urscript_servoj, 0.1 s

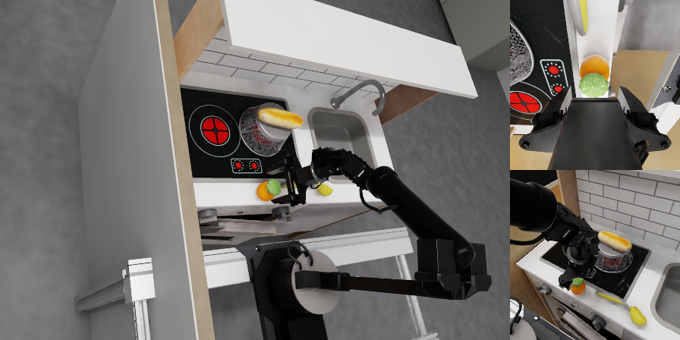R joints -10 -10 51 23 51 66, 195 11 60, 3 29 -95, -100 1 -3, 55. Camera 1 500 697, 28 -55 -79, -19 -84 52
servoj([-0.1690, -0.1727, 0.8968, 0.3938, 0.8980, 1.1526])
rq_move(5)

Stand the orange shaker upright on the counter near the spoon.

servoj([-0.1401, -0.2947, 0.8311, 0.3514, 1.0428, 1.2348])
rq_move(0)
